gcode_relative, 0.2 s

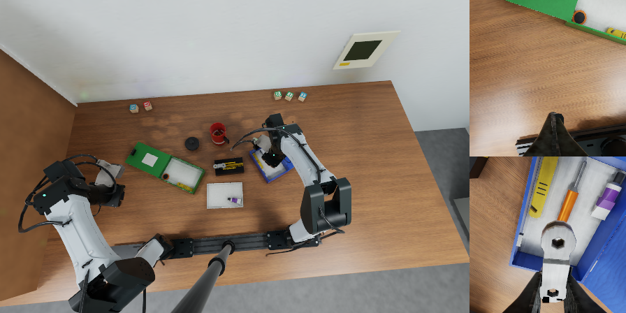R 311 -201 113, 0 -1 -100, 67 -74 1, 20. L 200 362 214, 20 -4 -98, -20 -98 0, 0. Camera 55 -27 896, 34 -2 -94, -8 -100 -1

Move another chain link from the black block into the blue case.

T1 G91 G1 X-3.8 Y-19.7 Z-2.4 A0.0 B0.0 C-7.1 S13.8
